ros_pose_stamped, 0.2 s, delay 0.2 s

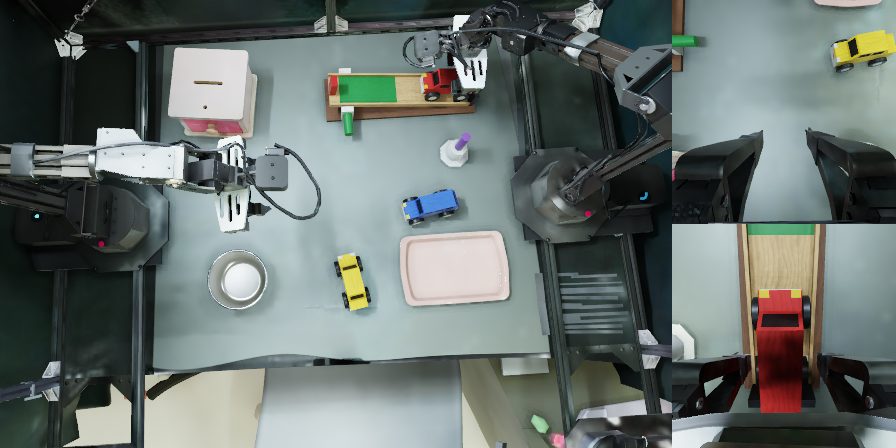R 257 -253 74, 0 12 -99, 100 0 0, 58. L -4 139 193, -1 -43 -90, -100 0 1, 37. Camera -213 25 1029, 18 -1 -98, -6 -100 0
right_pose: {position: {x: 0.2574, y: -0.2532, z: 0.0740}, orientation: {x: -0.706, y: -0.705, z: -0.043, w: 0.043}}
right_gripper: {position: 0.0575}
left_pose: {position: {x: -0.0040, y: 0.1388, z: 0.1934}, orientation: {x: 0.690, y: -0.690, z: 0.152, w: 0.157}}
left_gripper: {position: 0.0367}

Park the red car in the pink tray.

right_pose: {position: {x: 0.2550, y: -0.2498, z: 0.0735}, orientation: {x: -0.702, y: -0.710, z: -0.042, w: 0.043}}
right_gripper: {position: 0.0581}
left_pose: {position: {x: -0.0038, y: 0.1388, z: 0.1936}, orientation: {x: 0.690, y: -0.690, z: 0.151, w: 0.157}}
left_gripper: {position: 0.0378}
